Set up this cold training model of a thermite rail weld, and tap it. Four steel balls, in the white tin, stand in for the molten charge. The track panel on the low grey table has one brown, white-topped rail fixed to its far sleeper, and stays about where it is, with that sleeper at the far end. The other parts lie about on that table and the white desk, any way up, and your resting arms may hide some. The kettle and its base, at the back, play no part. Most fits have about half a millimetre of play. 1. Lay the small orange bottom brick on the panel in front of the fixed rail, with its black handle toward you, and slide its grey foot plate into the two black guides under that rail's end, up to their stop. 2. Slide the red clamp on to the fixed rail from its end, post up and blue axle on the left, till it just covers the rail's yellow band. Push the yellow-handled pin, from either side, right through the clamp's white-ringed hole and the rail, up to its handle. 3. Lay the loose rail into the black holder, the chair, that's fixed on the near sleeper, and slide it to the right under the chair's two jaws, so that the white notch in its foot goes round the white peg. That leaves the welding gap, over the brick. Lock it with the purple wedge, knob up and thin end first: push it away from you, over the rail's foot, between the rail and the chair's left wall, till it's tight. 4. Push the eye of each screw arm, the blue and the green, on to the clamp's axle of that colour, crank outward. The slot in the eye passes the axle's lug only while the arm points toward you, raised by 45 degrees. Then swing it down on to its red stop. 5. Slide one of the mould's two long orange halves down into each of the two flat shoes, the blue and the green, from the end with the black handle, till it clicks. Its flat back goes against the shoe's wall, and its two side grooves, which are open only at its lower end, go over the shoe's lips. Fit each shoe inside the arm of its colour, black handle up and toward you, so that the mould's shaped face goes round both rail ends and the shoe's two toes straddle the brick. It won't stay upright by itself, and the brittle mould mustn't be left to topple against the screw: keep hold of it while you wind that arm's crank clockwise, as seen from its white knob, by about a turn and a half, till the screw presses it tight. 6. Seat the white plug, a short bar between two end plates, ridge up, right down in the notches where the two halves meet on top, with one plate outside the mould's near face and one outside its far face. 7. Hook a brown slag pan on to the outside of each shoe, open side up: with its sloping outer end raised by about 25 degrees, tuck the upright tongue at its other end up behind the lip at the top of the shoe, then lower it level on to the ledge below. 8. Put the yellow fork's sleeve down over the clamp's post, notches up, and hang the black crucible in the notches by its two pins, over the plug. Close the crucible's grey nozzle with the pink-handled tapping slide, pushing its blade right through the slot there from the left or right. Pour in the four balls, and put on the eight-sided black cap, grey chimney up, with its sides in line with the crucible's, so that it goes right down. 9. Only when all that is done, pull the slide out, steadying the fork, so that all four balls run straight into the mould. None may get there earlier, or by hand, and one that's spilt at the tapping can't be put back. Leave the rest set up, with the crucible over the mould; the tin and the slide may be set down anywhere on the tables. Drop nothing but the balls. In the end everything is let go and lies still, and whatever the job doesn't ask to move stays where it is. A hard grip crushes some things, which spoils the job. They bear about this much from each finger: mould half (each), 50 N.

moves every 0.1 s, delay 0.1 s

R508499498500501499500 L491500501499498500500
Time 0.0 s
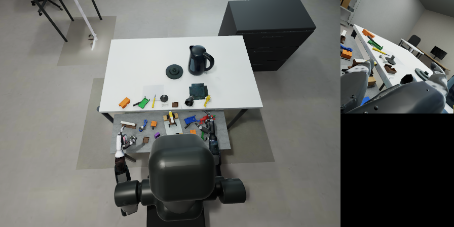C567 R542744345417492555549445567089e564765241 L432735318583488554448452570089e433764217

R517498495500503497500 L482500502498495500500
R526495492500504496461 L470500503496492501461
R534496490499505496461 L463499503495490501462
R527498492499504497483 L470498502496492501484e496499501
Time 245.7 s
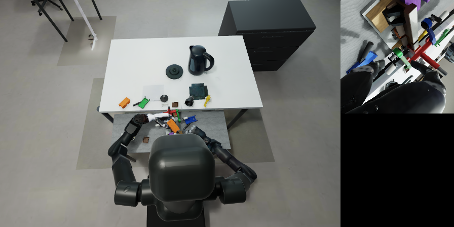C567 R522765331449560562427432506040e604748257 L496741333566510425575497566039e415740290

R510511511484505504500
R509512512484505505500
R508514512483504505500
R507517513483504505500e502493517
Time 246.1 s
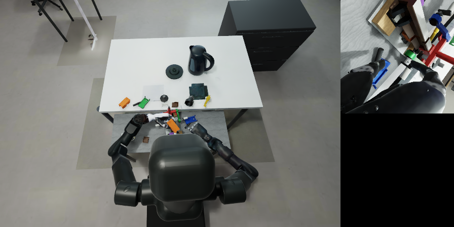C567 R525770334448571549433432528040e606746260 L496741333566510425575497566039e415740290

R506518516484505505500e502492520
R506519517485504503500
R507516517487504502500
R505513514490503502500
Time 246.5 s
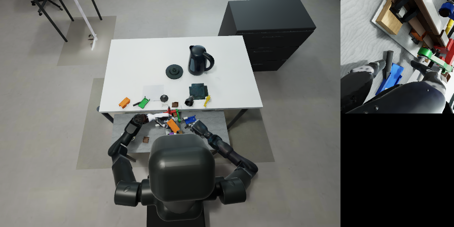C567 R528777339446577535440436548040e606745266 L496741333566510425575497566039e415740290

R502507509495502502500
R500506507495502502500e501495512
R500506506495502502500e502493513
R502506508496501500500
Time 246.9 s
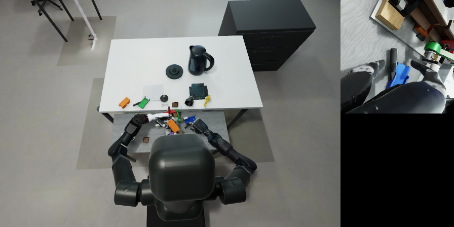C567 R528780342445578529443439555040e605744268 L496741333566510425575497566039e415740290

R505504509496502500500
R504504508496502501500
R503505507496502501500
R502506506496501501500e500495510
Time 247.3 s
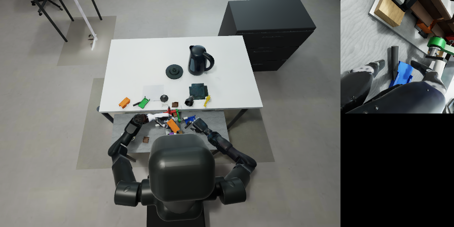C567 R529783344445580525445443560040e604743272 L496741333566510425575497566039e415740290

R501503504e501495509
R500500503
R501499503
R502499502
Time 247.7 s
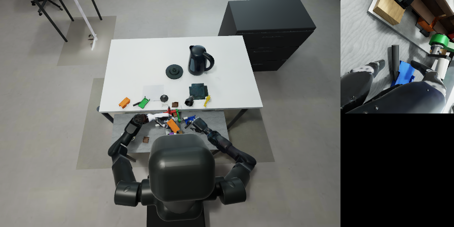C567 R529784345444580523445444562040e604742274 L496741333566510425575497566039e415740290

R502500502
R502500502
R501500502
hold
hold
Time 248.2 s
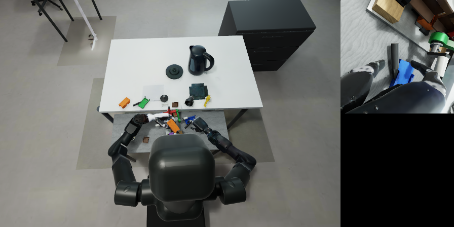C567 R529784346444580523445444562040e604742274 L496741333566510425575497566039e415740290

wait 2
R497504502
R493509504
R491512504
R486510501
R488508501
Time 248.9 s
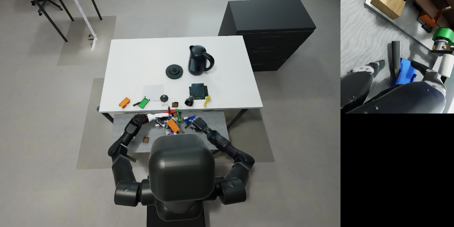C567 R528787347445580524446444563040e602743275 L496741333566510425575497566039e415740290

R490507501e495499510
R493504501e498496509
R497501501
R499500501500500499462
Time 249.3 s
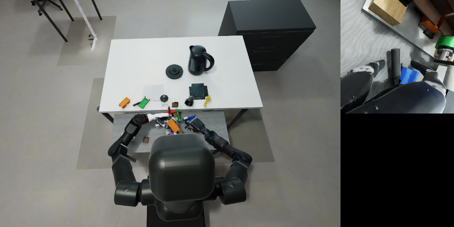C567 R525789347444580523445444562040e600743277 L496741333566510425575497566039e415740290

R500503500500500500462
R499504499500500500490
R500504499
R499502499e501496506
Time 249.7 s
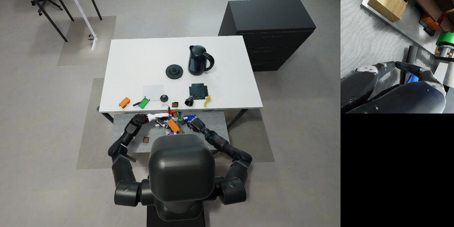C567 R526790348445580523445444562000e600743278 L496741333566510425575497566039e415740290

R498502499e502495507
hold
R501499502
R503494503
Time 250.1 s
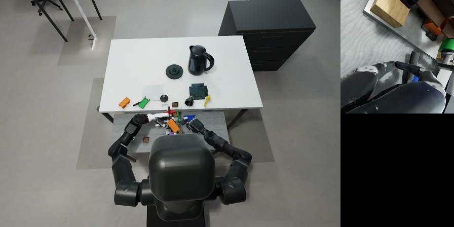C567 R524791346444580522445444562000e600742279 L496741333566510425575497566039e415740290

R503491503
R502486502
R501484501
R500481500
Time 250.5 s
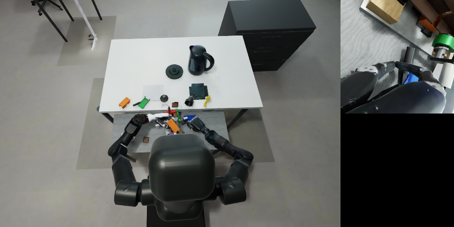C567 R525787347444580523445444562000e602741280 L496741333566510425575497566039e415740290

R500479500
R500485500
R500494500
hold
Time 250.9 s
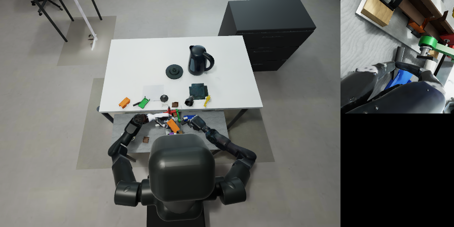C567 R525781348444580523445443562000e604738280 L496741333566510425575497566039e415740290

R499501498
hold
R500502499
hold
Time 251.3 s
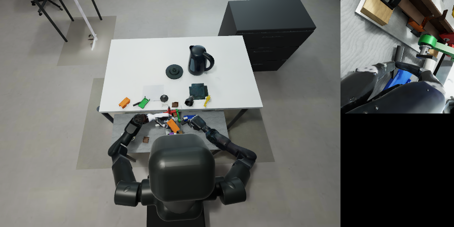C567 R526781348444580524445444562000e604738280 L496741333566510425575497566039e415740290

hold
R499500499500500500538
R499500499500500500538
R500500500500501500524
R500500500500501500506
hold
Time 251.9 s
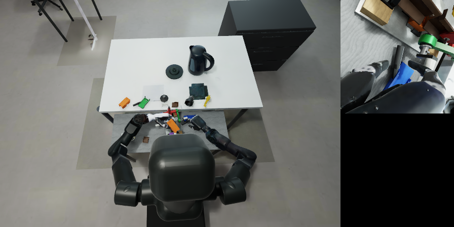C567 R526781348445580524446444562031e604738280 L496741333566510425575497566039e415740290

hold
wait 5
R507494497500502503500
R514487494500504506500
R526479490501507509500
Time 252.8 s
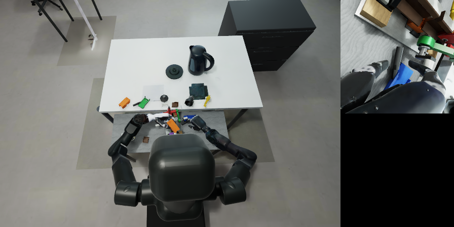C567 R525780348444579524447443563032e605738279 L496741333566510425575497566039e415740290

R535474488501510511500
R538472487501511513514
R538472487500511514514
R536474488500510514509
